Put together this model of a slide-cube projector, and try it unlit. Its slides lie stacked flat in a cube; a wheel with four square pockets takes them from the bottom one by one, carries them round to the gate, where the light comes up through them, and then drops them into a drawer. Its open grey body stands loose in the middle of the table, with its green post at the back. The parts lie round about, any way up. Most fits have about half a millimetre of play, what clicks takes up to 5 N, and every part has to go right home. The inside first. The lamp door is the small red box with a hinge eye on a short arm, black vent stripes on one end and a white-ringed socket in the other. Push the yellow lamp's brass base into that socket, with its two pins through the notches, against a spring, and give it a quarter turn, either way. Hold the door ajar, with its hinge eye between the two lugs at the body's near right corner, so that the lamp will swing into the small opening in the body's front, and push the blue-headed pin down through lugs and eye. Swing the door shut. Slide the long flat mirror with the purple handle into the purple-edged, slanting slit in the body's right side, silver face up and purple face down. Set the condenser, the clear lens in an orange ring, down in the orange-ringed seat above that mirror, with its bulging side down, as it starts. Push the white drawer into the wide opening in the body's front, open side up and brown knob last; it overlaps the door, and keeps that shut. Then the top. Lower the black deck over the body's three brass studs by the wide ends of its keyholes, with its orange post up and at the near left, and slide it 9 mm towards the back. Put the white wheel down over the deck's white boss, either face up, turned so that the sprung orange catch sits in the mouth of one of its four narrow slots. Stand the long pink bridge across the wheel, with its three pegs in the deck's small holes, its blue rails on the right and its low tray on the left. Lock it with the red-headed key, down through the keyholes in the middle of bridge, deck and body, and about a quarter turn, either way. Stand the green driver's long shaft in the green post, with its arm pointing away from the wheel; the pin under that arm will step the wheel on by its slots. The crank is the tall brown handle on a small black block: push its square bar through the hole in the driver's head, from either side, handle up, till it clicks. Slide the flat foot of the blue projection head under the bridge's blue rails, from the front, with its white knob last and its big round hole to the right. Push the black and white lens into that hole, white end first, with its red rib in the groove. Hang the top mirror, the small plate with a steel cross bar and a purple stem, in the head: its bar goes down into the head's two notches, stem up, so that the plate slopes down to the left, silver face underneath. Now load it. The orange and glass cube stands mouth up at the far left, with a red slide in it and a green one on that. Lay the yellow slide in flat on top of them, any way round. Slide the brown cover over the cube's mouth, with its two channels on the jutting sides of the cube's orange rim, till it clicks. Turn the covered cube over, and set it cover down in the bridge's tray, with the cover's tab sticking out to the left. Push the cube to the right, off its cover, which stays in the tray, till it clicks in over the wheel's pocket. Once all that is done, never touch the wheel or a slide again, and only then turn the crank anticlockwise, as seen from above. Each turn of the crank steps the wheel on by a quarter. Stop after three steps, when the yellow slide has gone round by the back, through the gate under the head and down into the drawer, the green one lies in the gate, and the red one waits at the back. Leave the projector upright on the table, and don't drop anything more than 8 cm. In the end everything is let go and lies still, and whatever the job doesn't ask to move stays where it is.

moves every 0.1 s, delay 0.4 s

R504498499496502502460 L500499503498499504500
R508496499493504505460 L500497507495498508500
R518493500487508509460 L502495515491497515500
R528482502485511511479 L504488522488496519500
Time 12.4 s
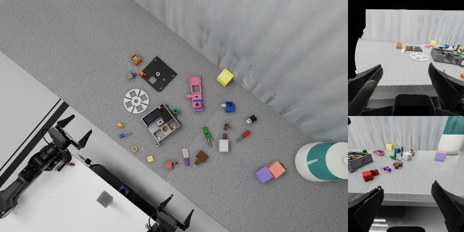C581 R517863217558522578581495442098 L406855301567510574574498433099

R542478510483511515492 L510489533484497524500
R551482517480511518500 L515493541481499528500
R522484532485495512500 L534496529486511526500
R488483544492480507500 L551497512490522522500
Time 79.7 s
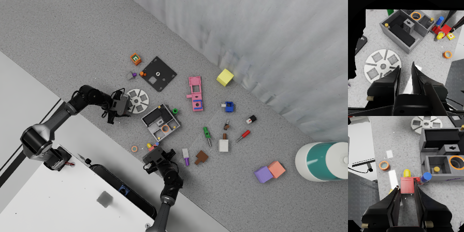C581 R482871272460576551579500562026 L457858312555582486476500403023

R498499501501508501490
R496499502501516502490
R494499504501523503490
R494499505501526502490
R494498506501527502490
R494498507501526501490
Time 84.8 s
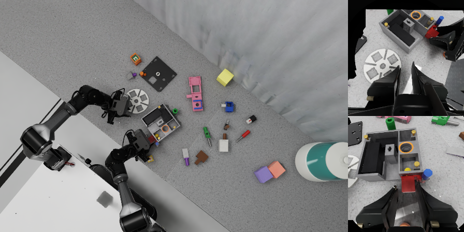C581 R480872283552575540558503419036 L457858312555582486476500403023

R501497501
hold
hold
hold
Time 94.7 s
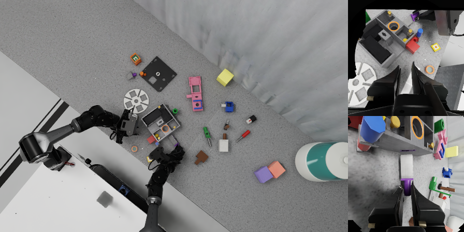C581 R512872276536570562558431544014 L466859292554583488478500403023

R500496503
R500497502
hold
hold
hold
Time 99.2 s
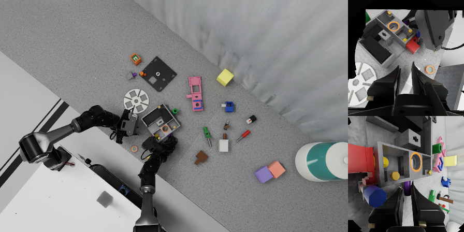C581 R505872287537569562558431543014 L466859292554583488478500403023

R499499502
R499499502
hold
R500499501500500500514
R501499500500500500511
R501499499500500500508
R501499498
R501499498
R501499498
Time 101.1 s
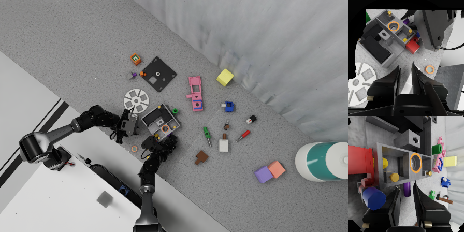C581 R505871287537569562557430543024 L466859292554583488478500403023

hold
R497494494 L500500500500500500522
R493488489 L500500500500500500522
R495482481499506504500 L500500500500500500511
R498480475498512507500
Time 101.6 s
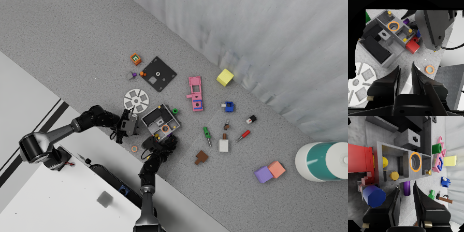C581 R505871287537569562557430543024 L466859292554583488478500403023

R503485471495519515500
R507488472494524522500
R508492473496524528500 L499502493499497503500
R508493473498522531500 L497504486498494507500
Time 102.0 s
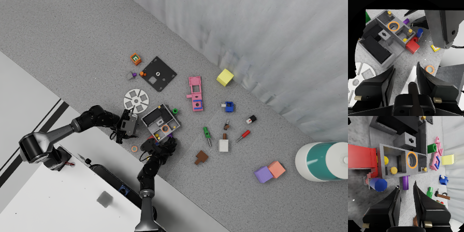C581 R504866282538571560562433540024 L466859292554583488478500403044

R507493474502519533500 L494507472498486512500
R505491477506516534500 L490510462498479515500
R504491483510512531500 L489514455500474513500
R502492487513508528500 L487518455502471510500
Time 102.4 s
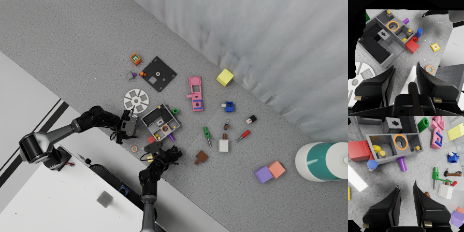C581 R508863271532583545587455521024 L466860290552584488479499402044

R501494493512505521500 L493524473503479505500
R500494499512504516500 L499526491503487502500
R499496505509503510500 L502519503503495500500
R498499508506502506500 L502513506503498500500
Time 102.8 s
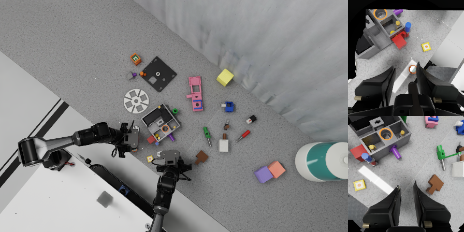C581 R511860261511587547599486502024 L463863275541591499503497400044

R498500509504502504500 L500509505503500501500
R499501509503502503500 L499509505503500502500
R499500510503502503500 L499509505503501502500
R499501510503502503500 L499509505503501502500
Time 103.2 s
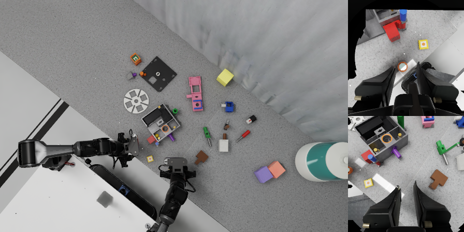C581 R511858259502584554600498500024 L463867272540591504515498401044

R499501509503502502500 L499507504
R500501507 L499504503
R500502504 L500502501
R499502502
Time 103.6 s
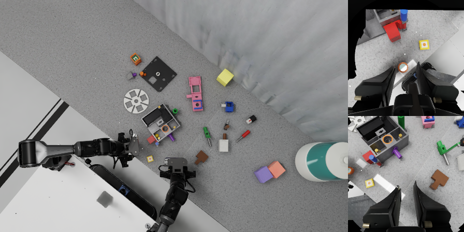C581 R511858259501584555600499499024 L463868272540592505514499401044

hold
hold
hold
hold
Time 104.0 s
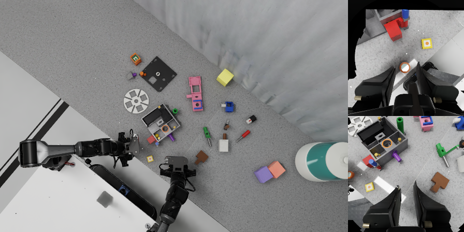C581 R511858261502583556600500498024 L463869273539592506514501401044

hold
L501505501
L502510501
L503513502
L503514502
L503511502
L503509502
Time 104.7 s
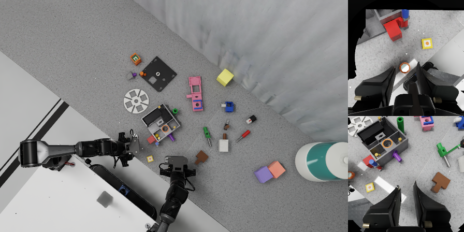C581 R511858261501583556600500498024 L463870273539592506514501401044

L503507501
L502505501
L501503501
L500502501
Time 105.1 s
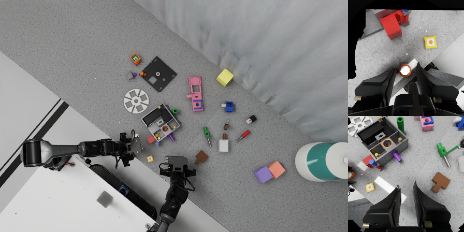C581 R511858261501583556600500498024 L464875273539592506514501401044

L499502501
L499502501
L499502501
L499502501
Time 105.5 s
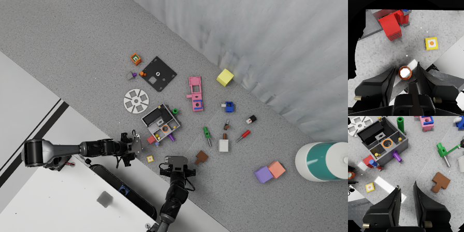C581 R511858261501583556600500498024 L464875273540592506514501401044

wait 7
L499501500500500500460
L499501500500500500460
L498501500500500501471
L498501499500500501476
L498501500500500501476
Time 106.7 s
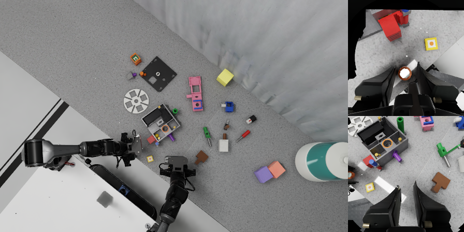C581 R511858261501583556600500498024 L465875273540591506514501401030

L498501500500500501476
L498501500
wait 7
L498491500
L497482500
L511470508500498500490
L528458516500496497490
L551450528501492493490
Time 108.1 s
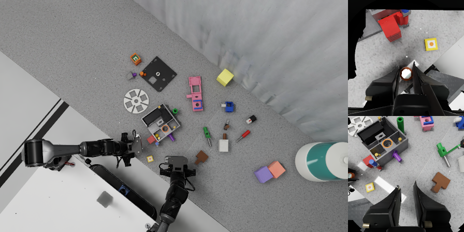C581 R511858261501583556600500498024 L465875273540591506513501401025

L562450535501490492490
L567456539501488493490
L568460541501487493490
L563467539502487493490
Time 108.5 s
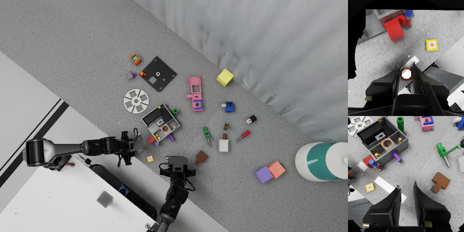C581 R511858261501583556600500498024 L468869277534594506516501401025

L557472536502487492490
L544479529503490490490
L537486527505492485490
L523486523505493487490
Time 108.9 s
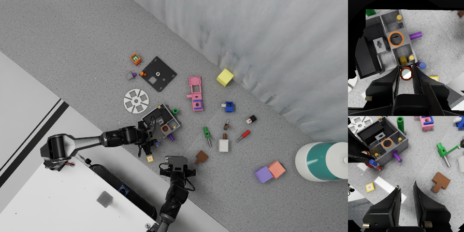C581 R511858261501583556600500498024 L487864288530595509528500404025

L519485519505495488490
L513485512503497491490
L510485510503498492490
L510484509503499493490
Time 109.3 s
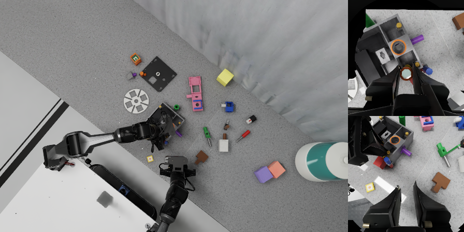C581 R511858261501583556600500498024 L496865292531594512535500406025

L510485510503499493490
L508485508503499494490
L505486504502499495490
L502487501501500496490
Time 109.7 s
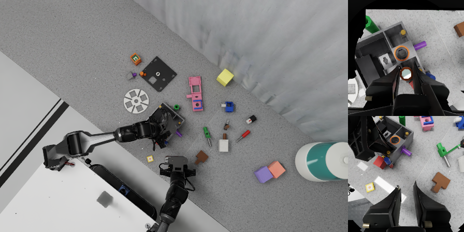C581 R511858261501583556600500498024 L497864293533594513536500407025

L502488499500500497490
L501489498
L501489498
L500492498
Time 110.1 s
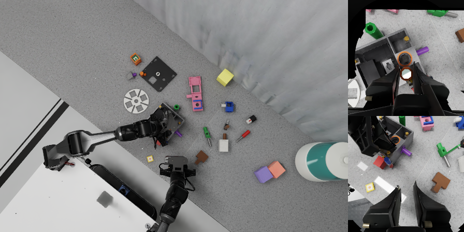C581 R511858261501583556600500498024 L499864296535592515537501407025

L499495498
L499498498
L499500498
L499501499
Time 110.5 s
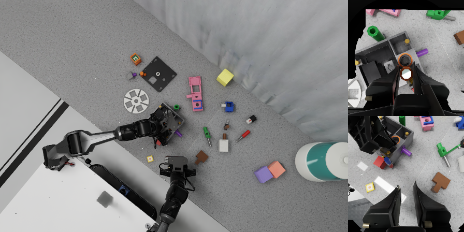C581 R511858261501583556600500498024 L500862296537591516538500407025

hold
hold
hold
L494499494500503500490
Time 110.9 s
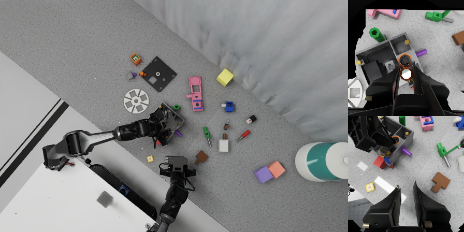C581 R511858261501583556600500498024 L499861296537591516538500407025

L487498489500505500490
L475501482500508500490
L469504477500511500490
L461515469500514500490
L456523463500516499490
L461531466500514499490
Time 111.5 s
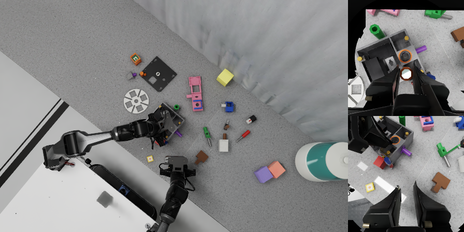C581 R511858261501583556600500498024 L495860294537592514535500406025

L469534471500511499490
L483533482500507500490
L492532489500504500490
L498524494
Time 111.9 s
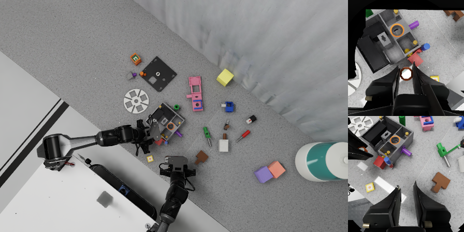C581 R511858261501583556600500498024 L480864284540591508519500402025

L500517496
L501512496
L500511496
L500511496
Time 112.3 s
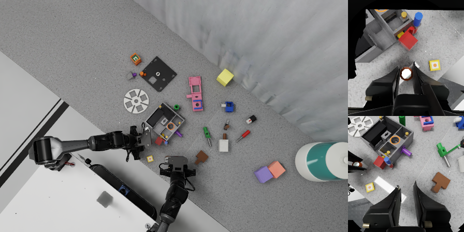C581 R511858261501583556600500498024 L475871280541591507514501401025

L500511497
L500510497
L500509498
L500507499
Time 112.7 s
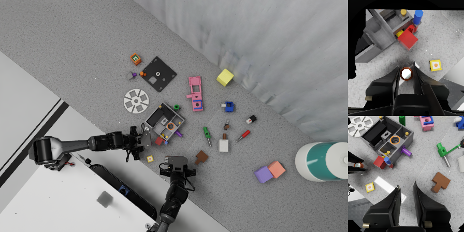C581 R511858261501583556600500498024 L475871280542590507514501401025

L500504500
hold
hold
hold
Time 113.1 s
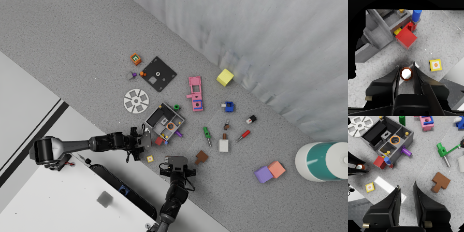C581 R511858261501583556600500498024 L475873279541591506513500401025

hold
L500503500
L500506499
L500506499
L500505499
L500505499
L500503499
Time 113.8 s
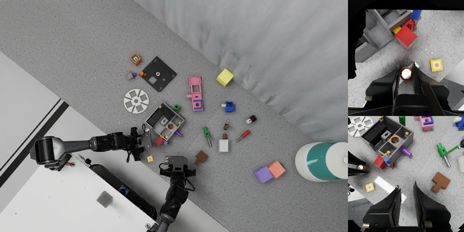C581 R511858261501583556600500498024 L475874279541591506513500401025

L500502499
hold
hold
L499502499
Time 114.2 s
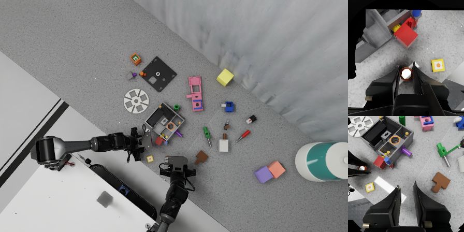C581 R511858261501583556600500498024 L475875279541591506513501401025

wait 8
L499501500500499501516
L499501500500499501516
L499501500500500501513
L498501502
L498501503
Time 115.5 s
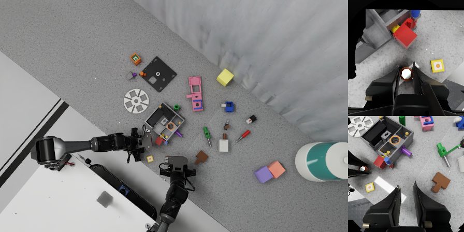C581 R511858261501583556600500498024 L476875279542591506513500401027

L498501503
L499501502
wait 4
L497491500500499500505
L495482500500499500505
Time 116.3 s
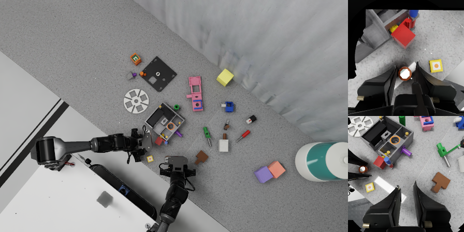C581 R511858261501583556600500498024 L476875278542591506513500401039

L490470498500499496500
L488458497501500490500
L497470498501500488500
L504491499501500490500
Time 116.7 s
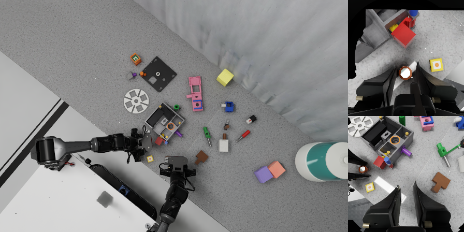C581 R511858261501583556600500498024 L474875278539592506513501401044

L508500500500499492500
L509497500500499493500
L510493500500499494500
L510491500500499494500
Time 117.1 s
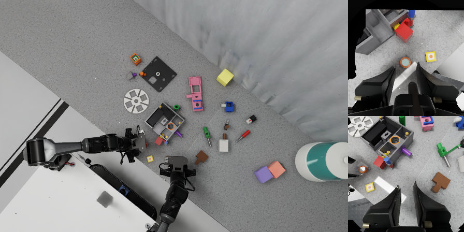C581 R511858261501583556600500498024 L470869277543590506512501401044

L509491500500500494500
L509491500500500494500
L508493500500500495500
L505494499499499497500
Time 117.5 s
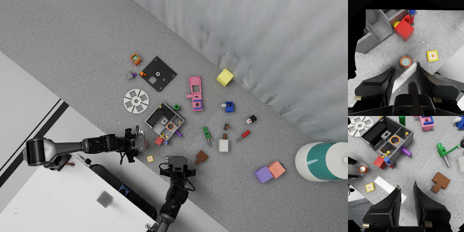C581 R511858261501583556600500498024 L470871277544590507512501401044

L503495499
L502496500
L502496500
L501497500
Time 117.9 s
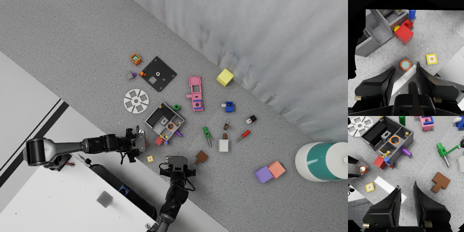C581 R511858261501583556600500498024 L472870278547588507513501401044

L501497500
L501498500
hold
hold
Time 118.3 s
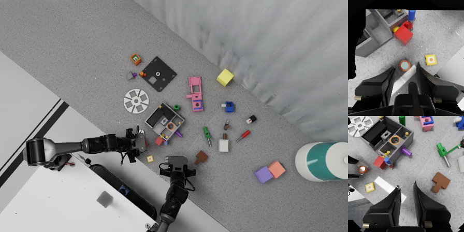C581 R511858261501583556600500498024 L472869277547588506513500401044

hold
hold
L502504501
L505509502
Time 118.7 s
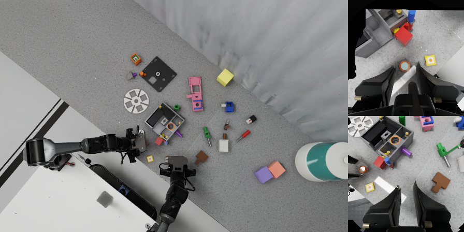C581 R511858261501583556600500498024 L472869277548588507513500401044

L506513502
L507517502
L505518502
L503517501
L501515501
L499514501
L498512500
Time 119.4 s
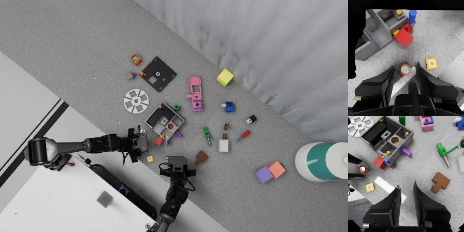C581 R511858261501583556600500498024 L475871278549587507514500401044

L497510500
L497509500
L497509500
L497509500
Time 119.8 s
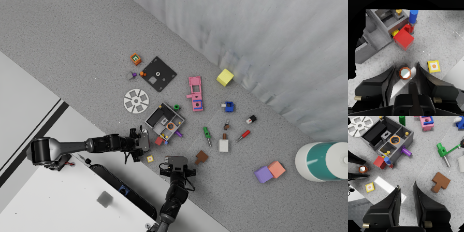C581 R511858261501583556600500498024 L476873278549587507514500401044

L497507500
L498504500
hold
hold
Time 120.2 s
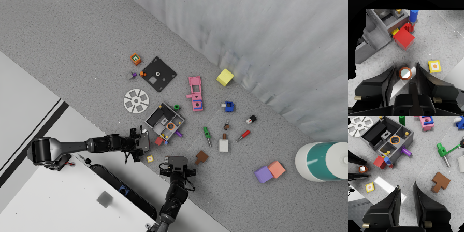C581 R511858261501583556600500498024 L476874278549587507513500401044

hold
L499501500500500500460
L499501500500500500460
L499501500500500500471
L499501499500500500476
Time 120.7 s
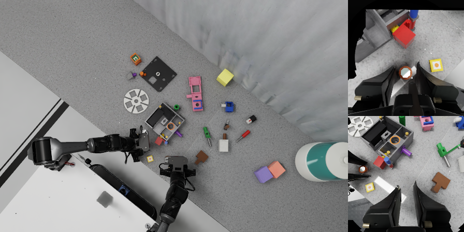C581 R511858261501583556600500498024 L475875278548587507513500401044

L499501499500500501476
L499501500500500501476
hold
hold
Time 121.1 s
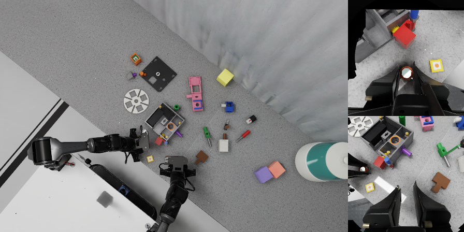C581 R511858261501583556600500498024 L476875278549587507514500401025

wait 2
L498492500
L497483499
L507471506500499500490
L520460513501497498490
L538454524501494496490
L547458532501491497490
L553465537500489498490
L555469539501488498490
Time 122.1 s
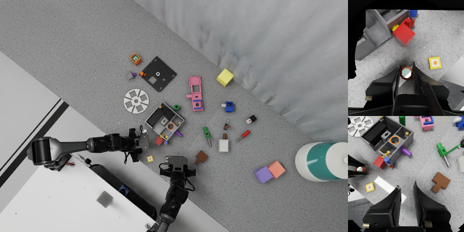C581 R511858261501583556600500498024 L476870279546589506514500401025

L549477536501488497490
L543483533501489497490
L528493523501492496490
L515498514501495496490
